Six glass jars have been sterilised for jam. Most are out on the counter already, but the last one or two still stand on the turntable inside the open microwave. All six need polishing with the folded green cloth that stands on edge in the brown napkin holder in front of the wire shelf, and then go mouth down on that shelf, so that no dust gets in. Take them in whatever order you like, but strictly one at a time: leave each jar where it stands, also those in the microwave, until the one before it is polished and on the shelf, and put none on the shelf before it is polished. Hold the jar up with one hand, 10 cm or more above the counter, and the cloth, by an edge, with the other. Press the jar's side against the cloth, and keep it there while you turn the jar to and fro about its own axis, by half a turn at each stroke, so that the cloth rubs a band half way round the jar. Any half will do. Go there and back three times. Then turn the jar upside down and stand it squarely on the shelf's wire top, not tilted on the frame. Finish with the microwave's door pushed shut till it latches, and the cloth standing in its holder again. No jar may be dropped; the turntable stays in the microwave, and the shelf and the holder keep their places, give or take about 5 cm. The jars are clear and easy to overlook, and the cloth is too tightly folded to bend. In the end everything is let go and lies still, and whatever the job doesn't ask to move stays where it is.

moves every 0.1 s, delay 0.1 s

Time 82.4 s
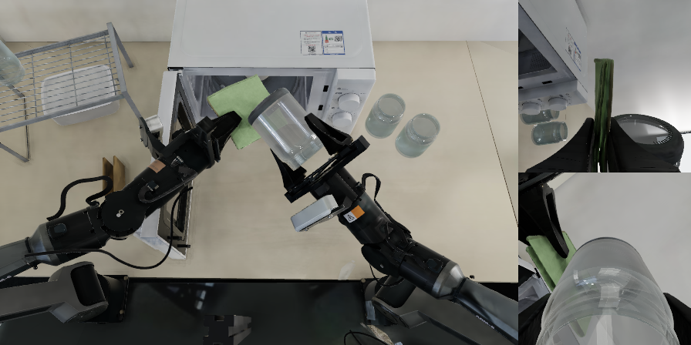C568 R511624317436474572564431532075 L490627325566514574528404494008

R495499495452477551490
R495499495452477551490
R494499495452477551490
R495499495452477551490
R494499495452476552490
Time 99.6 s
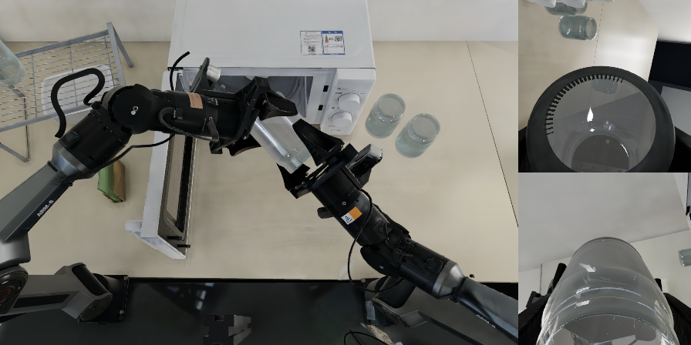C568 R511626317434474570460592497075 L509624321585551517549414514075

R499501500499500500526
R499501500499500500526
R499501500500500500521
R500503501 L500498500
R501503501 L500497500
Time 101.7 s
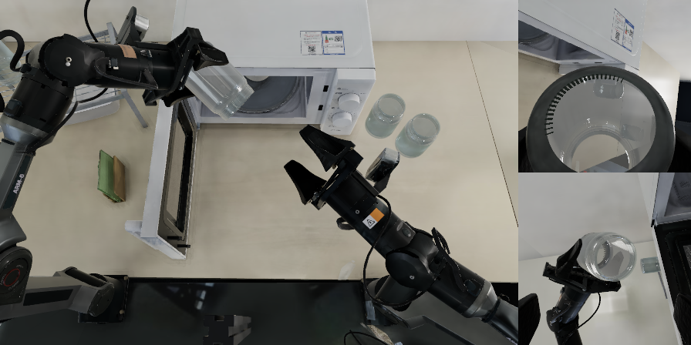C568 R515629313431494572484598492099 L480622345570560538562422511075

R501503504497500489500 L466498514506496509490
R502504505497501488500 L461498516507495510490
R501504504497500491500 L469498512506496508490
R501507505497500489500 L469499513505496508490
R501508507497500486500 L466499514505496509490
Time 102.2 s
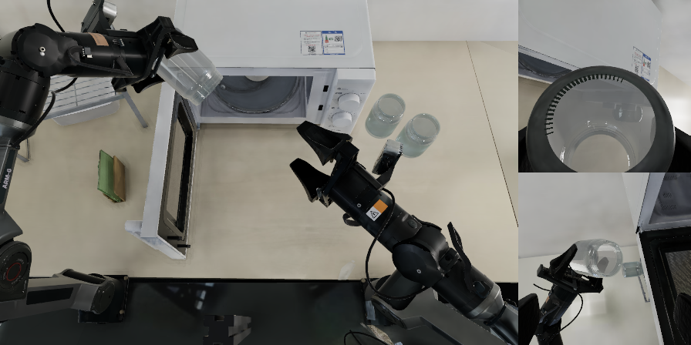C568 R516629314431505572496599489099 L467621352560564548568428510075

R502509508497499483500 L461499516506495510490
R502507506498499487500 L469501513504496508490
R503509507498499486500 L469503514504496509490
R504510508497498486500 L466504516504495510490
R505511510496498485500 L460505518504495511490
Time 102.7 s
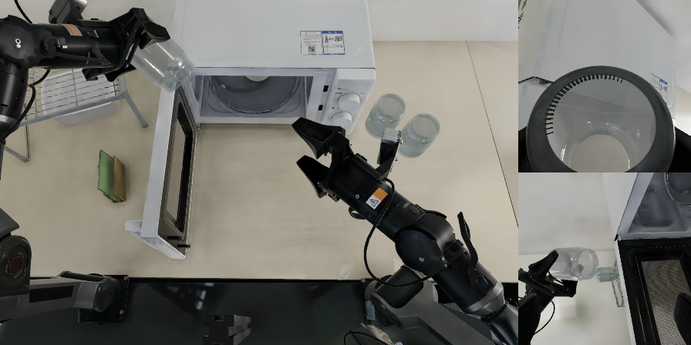C568 R517631317433520572514598487099 L454621358551566556574434510075

R503508506497498488500 L468504514503496508490
R505509506497497489500 L468505514503496509490
R508511509497497487500 L466506516503495510490
R510512511497496484500 L461507519504494511490
R505509507497497489500 L469505515503495508490
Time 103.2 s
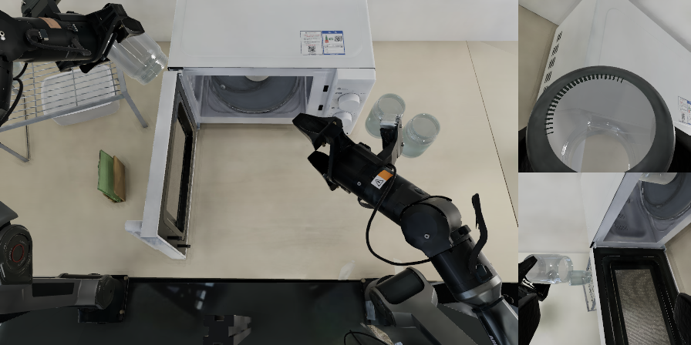C568 R520634321436534569532593484099 L441623364540568561581442512075

R508510508497496489500 L468505516504496509490
R511512510496496487500 L465506518504495510490
R514514512496495485500 L460507521505495511490
R510511508497496489500 L468506517504495509490
R512512508497495489500 L467506517504496509490
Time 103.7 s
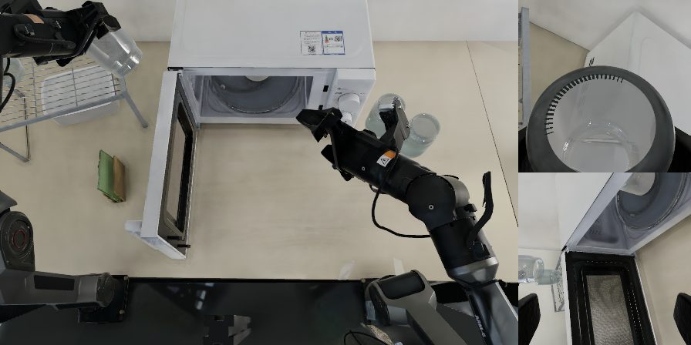C568 R524638325440547565549586483099 L428627370528570566586451516075

R515513510497494488500 L465507517504495510490
R519515512496493487500 L461509520504495511490
R513511508497494490500 L468507515504496509490
R515512508497494491500 L467508515503496509490
R519515511496494489500 L465509516504495510490
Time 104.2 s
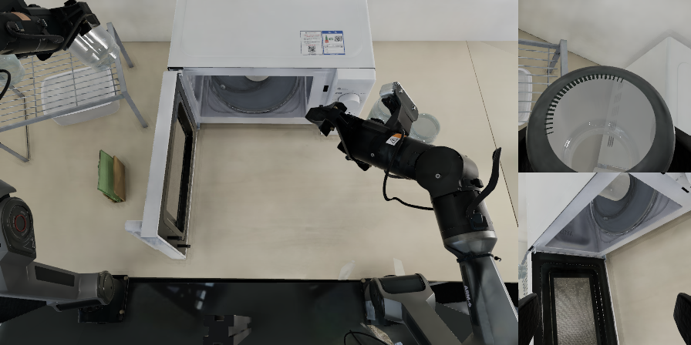C568 R530644330445559559563576483099 L416631377517569570590460519075

R524516513497493487500 L460512519504495511490
R517512509497494491500 L468509515503496509490
R520514508497493490500 L467511514502496510490
R525516509497492488500 L465512514502495510490
R530519512496491486500 L460512517504495512490
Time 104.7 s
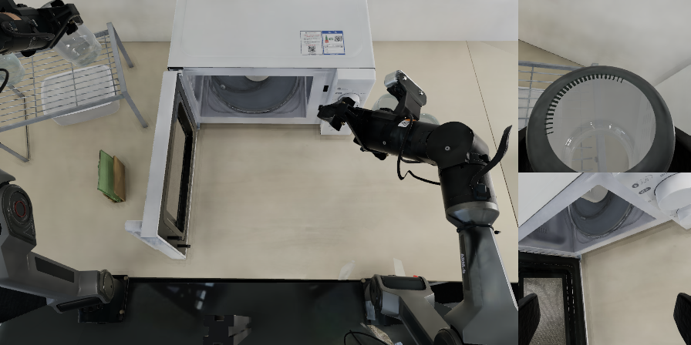C568 R538649335449568553574566487099 L404635383505568573592469522075

R522515508497493489500 L468510513503496510490
R523515507497493490500 L467511513503496510490
R527516508497493489500 L465512514503496511490
R533519511496491487500 L460513516504496513490
R525515507496493490500 L468510512503496510490
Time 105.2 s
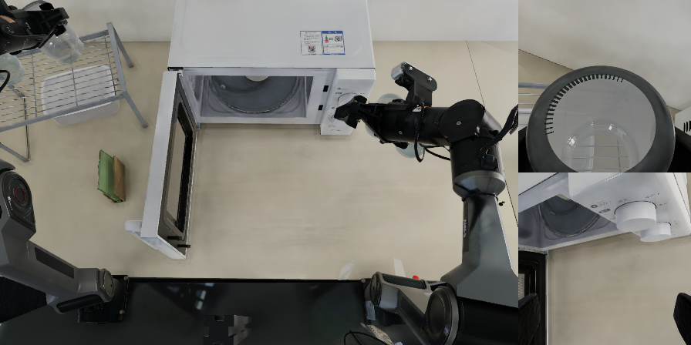C568 R549655340455576547584554493099 L391641390493565576594479526075

R526516507496493490500 L470510511503497510490
R531518508496492489500 L469511511503497511490
R535520509496491487500 L467511513504497513490
R538521510496490486500 L469513511504497513490
R539521510496489486500 L472513510503497513490
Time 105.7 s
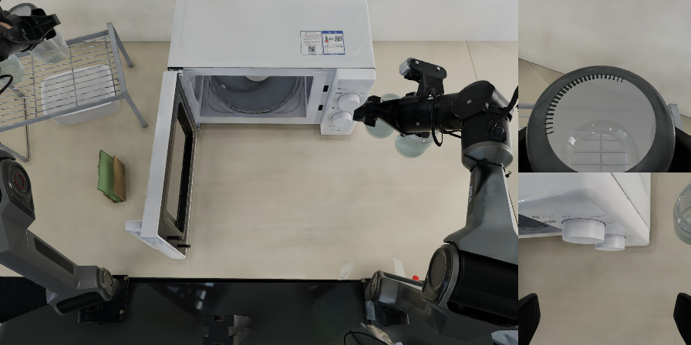C568 R560662345463584539592540501099 L379648395482561577595490530075

R539521509496489487500 L476512509504498512490
R539521509495489487500 L483512506503498509490
R539521509495490487500 L489514503503499505490
R539520509495490487500 L494515502502499503490
R539519509495490487500 L496516501501500503490
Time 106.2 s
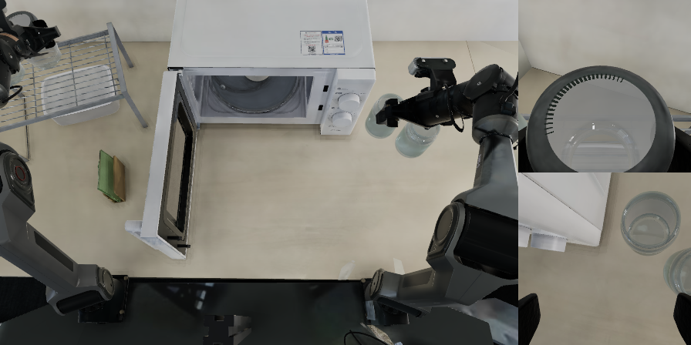C568 R575670351474591531596523515099 L372656397475557578595499531075

R538517508495490487500 L496516501
R535515507495491489500 L497514501
R528512504496493491500 L497510501
R523510502496495493500 L497503501502500502490
R520508501497495494500 L498502500
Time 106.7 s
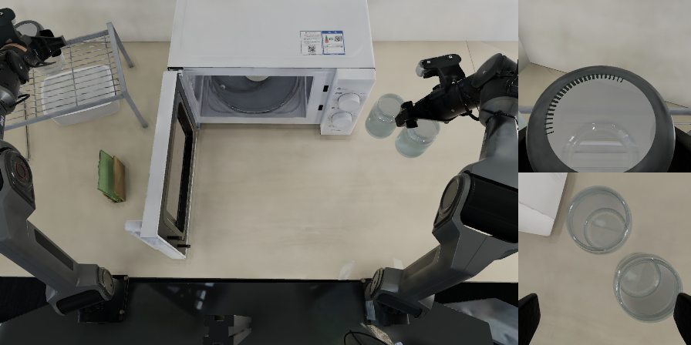C568 R588677355484596525596509527099 L372662398474556579595500532075

R518507501497496495500 L498503499
R516506501497497496500 L499503499
R514505500497498496500 L499503499
R513504499497498497500 L498503499
R513504499497499497500 L499503499
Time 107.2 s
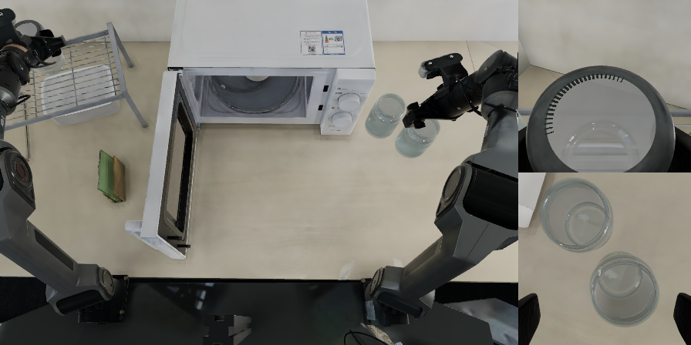C568 R593679357489597522595504532099 L372662398474555579595500532075

R512504498497499497500 L499503499
R511504498497499497500 L499503499
R508503497498499498500 L499503499
R506501496 L499502499
R505501496 L499503499
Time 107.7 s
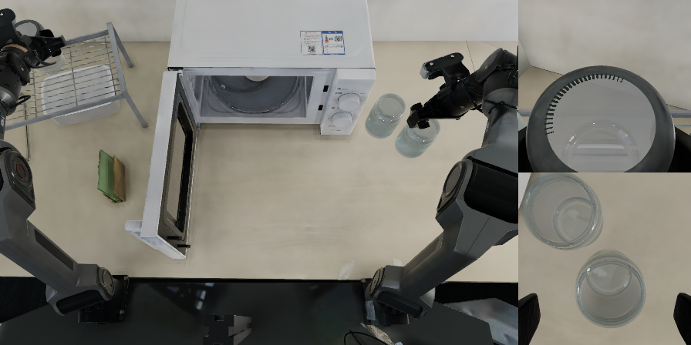C568 R596681358491597521594501535099 L372662398473554580595500532075

R505501496 L499502499
R504500496 L500502499
R504500496 L500502499
R503501497 L500502499
R502500498 L500502499
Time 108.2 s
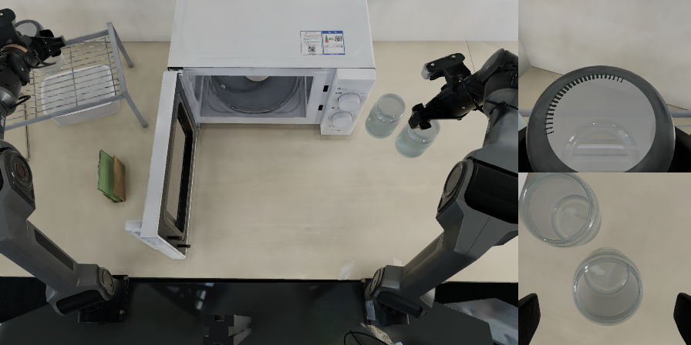C568 R597681358492597521594501535099 L372662398473554580595500532075

L500502499
hold
hold
hold
hold
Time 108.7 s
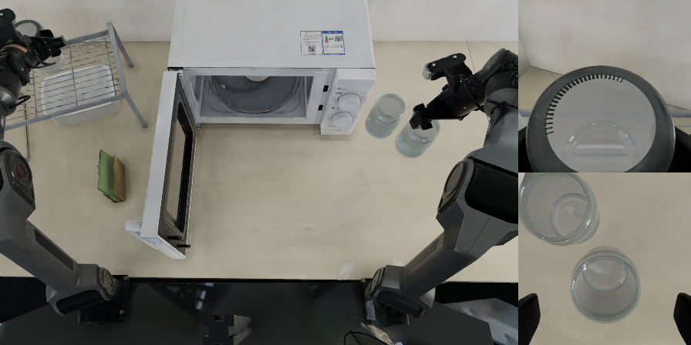C568 R597681358492598520594500535099 L372662398473554580595500532075

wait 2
L500501499500500500515
L500501499500500500515
L500501500500500500512
L501496502
L502494503
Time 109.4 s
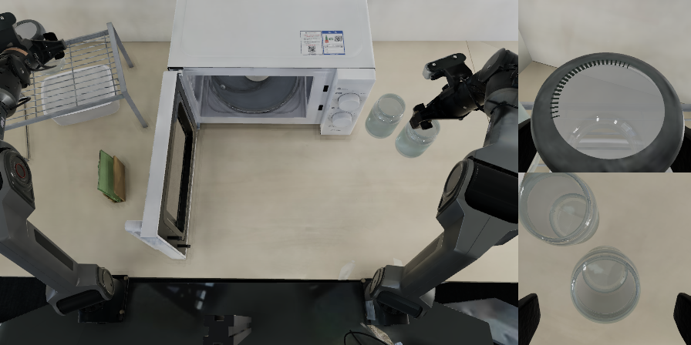C568 R597681358492598520594500535099 L371664397473556579595500532089

L502494503
L505487491
L509480480
R499513499495500498500 L512476470
R499526499490500496500 L513474466
R498533499489500496500 L516482462496501499500
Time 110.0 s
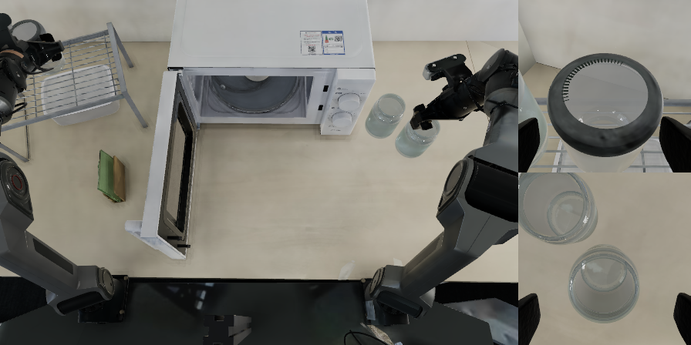C568 R598683357493598518594500534099 L373658391473554579595500532089

R497533500490500497500 L517490460492501498500
R497525501493500497500 L520503461488502497460
R497520501495499498500 L522514462486502496460
R498517502497499498500 L524520464485503496466
R498515502 L526523465485503496486
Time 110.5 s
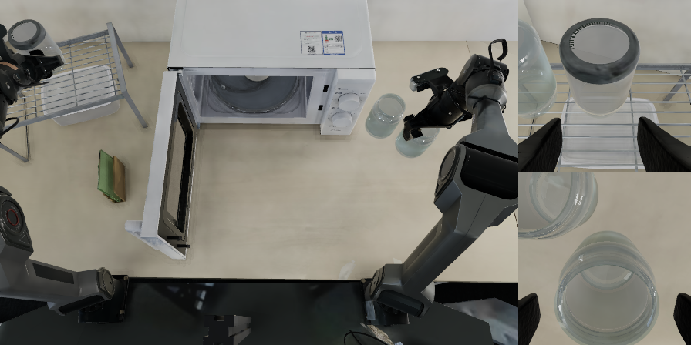C568 R598694356496600504594502533099 L380656376476564573595501530050

R498514502499499498500 L526523465486503496500
R497515502498499498500 L526523465486502496500
R497511501 L519516475490502497500
R497511501498499499500 L519516474490502497500
R498511501 L520518471489502497500
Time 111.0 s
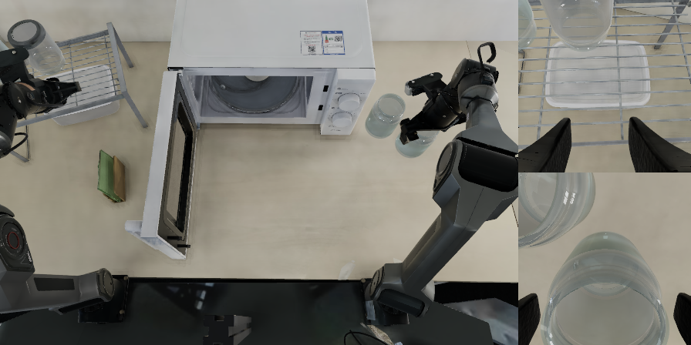C568 R598699356498600501594501533099 L388664363481577561596502527041

R497512501498499499500 L524521466487502496500
R497509502 L519516474490502497500
R497506501 L519516473489502497500
R497503502 L520517470488502497500
R497501502 L523520464486503496500
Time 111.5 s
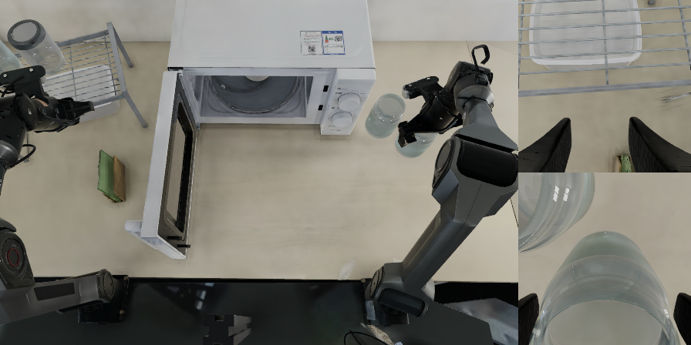C568 R598702356499600498594502533099 L396670353486586550597502524041

R497501502 L518515472490502497500
R497501502501499499492 L518515471490502497500
R498501502501499500491 L519515470489502497500
R498501500500500500495 L520516468488502496500
L518514471489502497500
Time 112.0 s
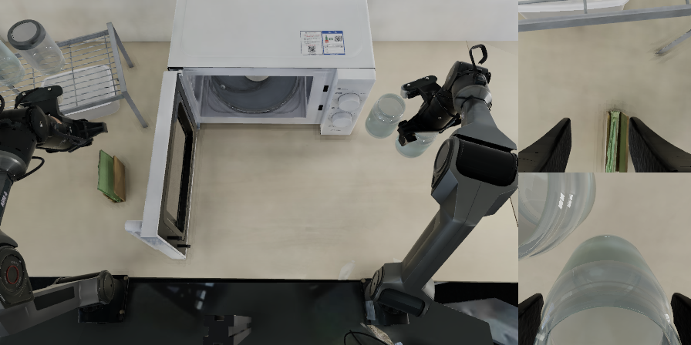C568 R598702357499600499594501534091 L403676341491593537598502520041

R499500500500500500460 L515512475491502497500
R500500500500500500460 L513509478492501497500
R500500500500500500460 L511508481493501498500
R500500500500500500460 L511507484494501498500
R500500500500500500460 L510506486495500498500
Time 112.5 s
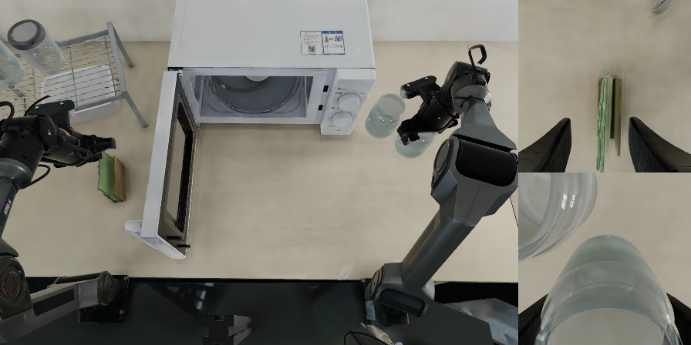C568 R597702356499600499594501534074 L407680333494596527598502517041

R500500500500500500460 L508505487496500498500
L508505487496500498500
L508505487496500498500
L508505488496500498500
L506503490497500498500
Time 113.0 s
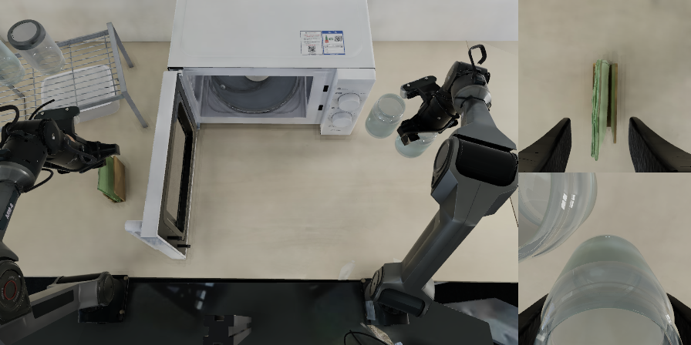C568 R597702356499600499594501534074 L409681330495597523599501516041

L505502493
L505501494
L504501495
L504501495
L504501495
L503501495
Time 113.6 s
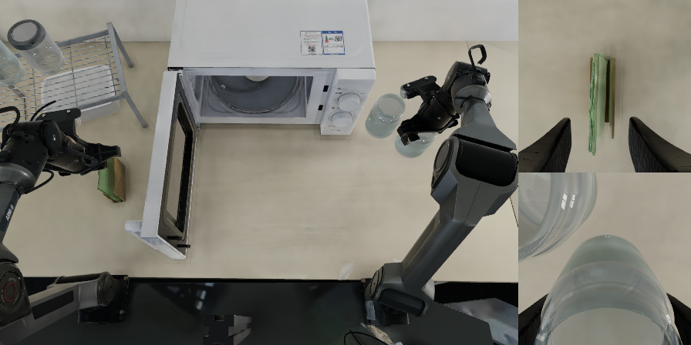C568 R597702356499600499594501534074 L409682329496598522599501517041

L502501497
hold
hold
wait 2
R500486500502500500490 L499512505
R500472500503500499490 L498523511
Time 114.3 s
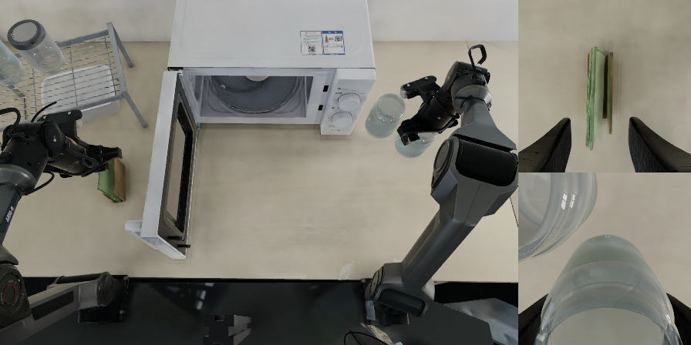C568 R597702356499600499594501534074 L410682328496598521599500517041

R501460495505503501490 L498529513
R501451492508507502490 L498530514
R500449487511512505490 L498525510
R500452482512516507490 L499522507
R499467485509513507490 L499515505
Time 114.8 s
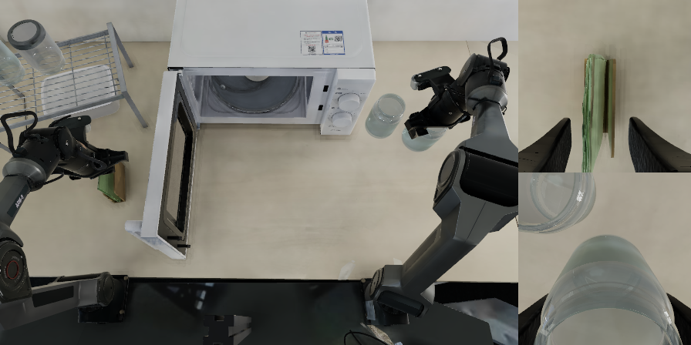C568 R598689354498600507596500528074 L410692330496598520599500516041

R494469484509513508490 L499514504
R490466482510514509490 L499513504
R491471486508512507490 L499511504
R486469488510512508490 L499507504500500500493
R479467487511514510490 L499504504500500500493
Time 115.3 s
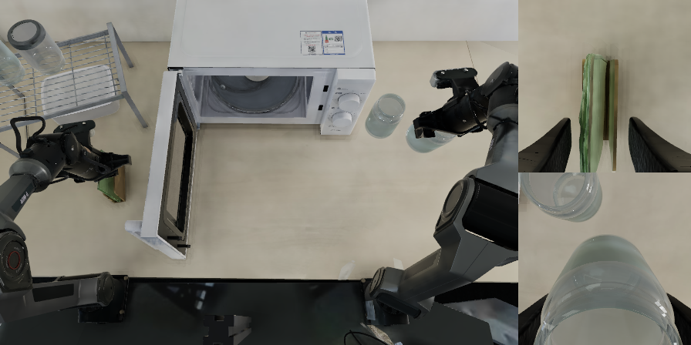C568 R595678346491598518599507511074 L410696330496598520599500516039

R483473491509511508490 L499503504
R479471493510512509490 L499503504501500500484
R475469492511512511490 L499503504501500500484
R478473493509511510490 L499502504501500500492
R475471494510511510490 L499501502500500500481
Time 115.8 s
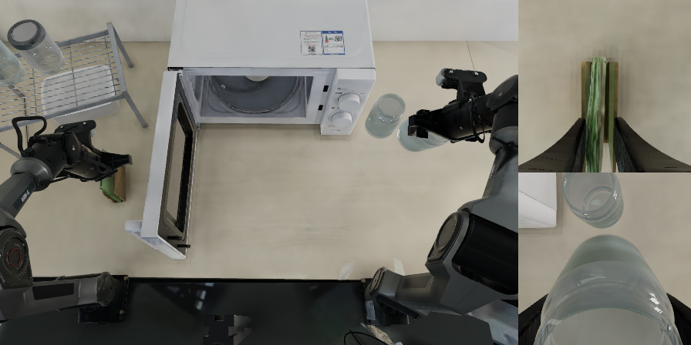C568 R587669342484594530598517496074 L410697331497598520599500517019

R471470494510511511490 L499500501500500501482
R472472494509510510490 L499500501500500501492
R470469495510510511490 L500500501500500500493
R466468495510510513490 L500500501500501500493
R468470495509509512490
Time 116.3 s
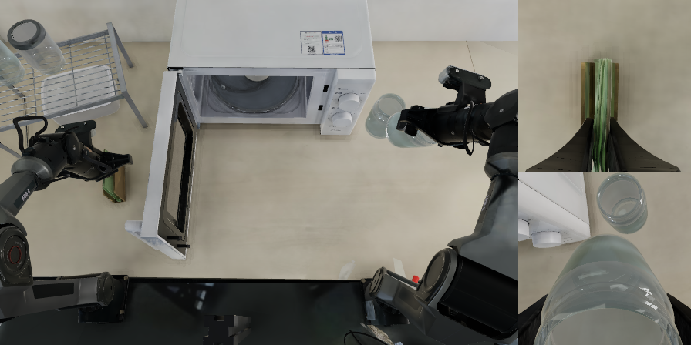C568 R577660338479588542594530484074 L410697331497598520599500517008

R463466494510509515490 L500479500
R458462493511510517490 L500460500
R452458492512511519490 L500444498
R451456492512511520490 L500439494
R453456493512511521490 L503439494504499498493
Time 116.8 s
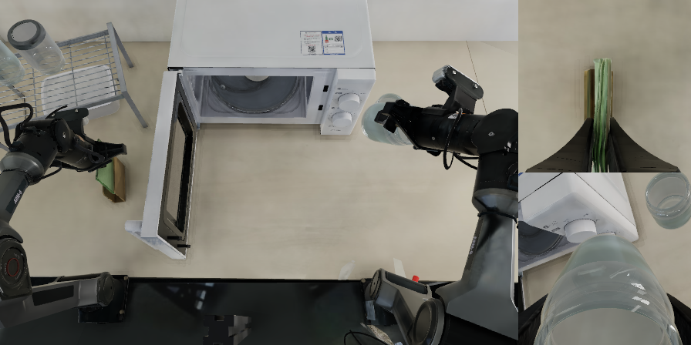C568 R561648334469578554583550476074 L410686333497598521599500517008

R455456493513511522490 L505439496508497495493
R458456493513510523490 L510439498514496492493
R460456492512510523490 L514438500517495489493
R466459493511508522490 L516443500518495488493
R471462493510507521490 L516449501516496489493
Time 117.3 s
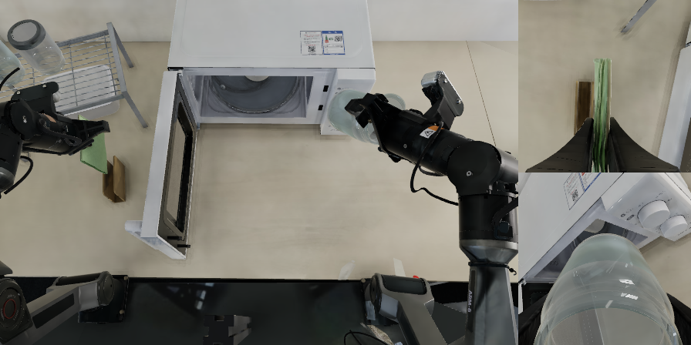C568 R543635330458560568562574473074 L413661334503593537597489520008

R478468495510505517490 L515457500514497490493
R481468495510505516490 L516458501513497490493
R483468494510504516490 L517457501514497489493
R485469494509504516490 L516459500513497490493
R486470494509503517490 L518459500514498489493
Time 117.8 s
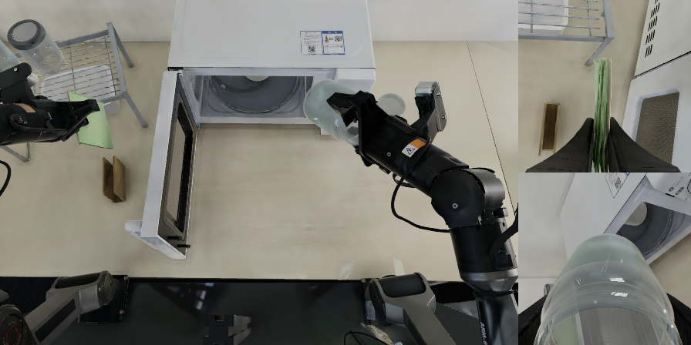C568 R533627327450545574542587476074 L419644336513583555594472520008

R486470493509503518490 L520457501515498488493
R488471494509503516490 L519461502514499489493
R488471493510502518490 L522460503515499487493
R488472493510501519490 L525459504515500485493
R490474494509501517490 L523465502513500487493
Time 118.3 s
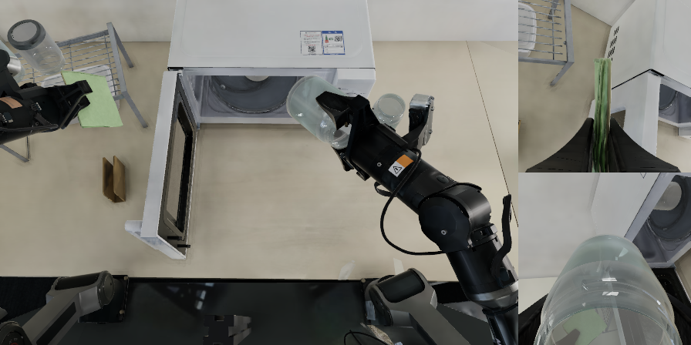C568 R526622323444530577523595480074 L425630338523570568587455517008

R490475493509500519490 L530469502513502486493
R489475492510499521490 L536473502514503484493
R492477494509499517490 L529480501511502486493
R493477493509499518490 L532486501510503485493
R492477492509498520490 L537490500509504484493
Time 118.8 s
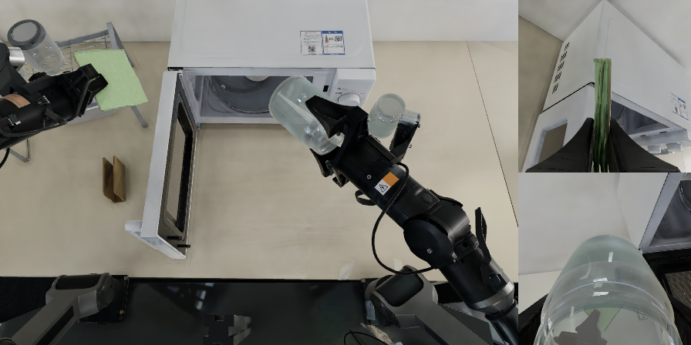C568 R519620321437513577502599485074 L437621340537553577577437507008

R494478493509499517490 L533492499508504486493
R496479494508499517490 L534493498508504485493
R497479493508498517490 L538495497508505483493
R498479494507498517490 L536495497507504484493
R500480495507499516490 L537496495506504485493
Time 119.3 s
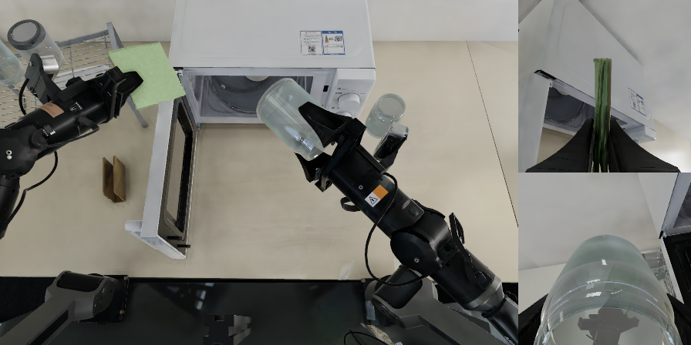C568 R515619318433498575484598489074 L452621340551538577563422496008

R501480496507499514490 L539497493505504485493
R501481496508498513490 L541498492505504484493
R502481497507499510490 L527498494503502488493
R501482497506499509490 L526500493502501490493
R502483497507499508490 L531503490500501490493
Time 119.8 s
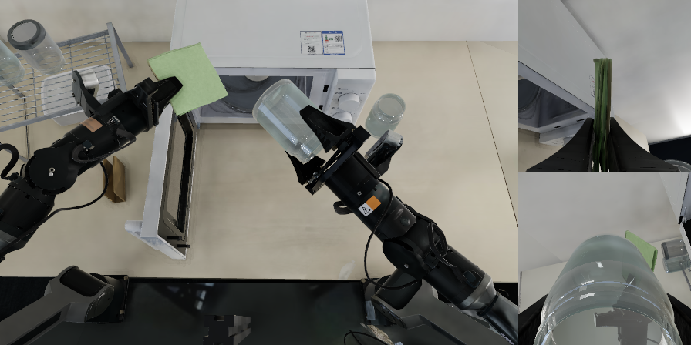C568 R514618317433487573471595491074 L468620337561522576546412488008

R502483497507499509490 L538506487499502488493
R502483497506499508490 L527506491499501491493
R502483498506500508490 L525506489499500493493
R502485498506499508490 L528507484498499493493
R502485498505500507490 L525507485498499494493
